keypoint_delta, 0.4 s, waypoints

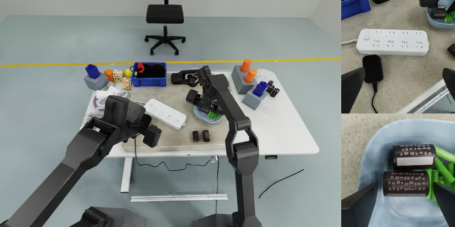R 183 634 492, 11 95 28, 90 2 -43, 61. L -84 502 319, 38 65 65, 86 0 -51, 85. Camera 733, 2 81 58, 100 -2 0

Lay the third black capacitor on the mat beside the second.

R501507502517500493483500509 L500500500504500498496501502
